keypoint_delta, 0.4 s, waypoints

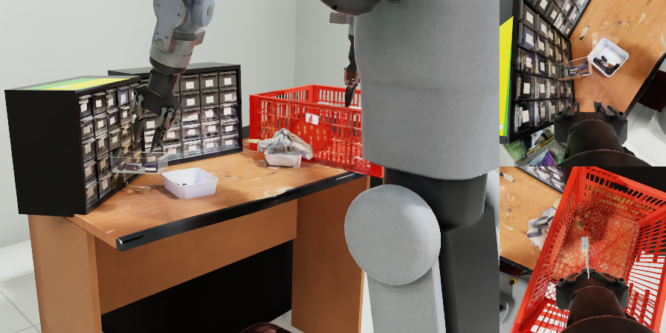R 268 264 1530, -13 98 14, 39 -8 92, 5. L -210 267 1090, -33 91 26, 88 39 -26, 34. Camera 412, 0 28 96, 100 0 0

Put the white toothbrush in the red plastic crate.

R498566506506500495502502486 L500500500504501499496498501
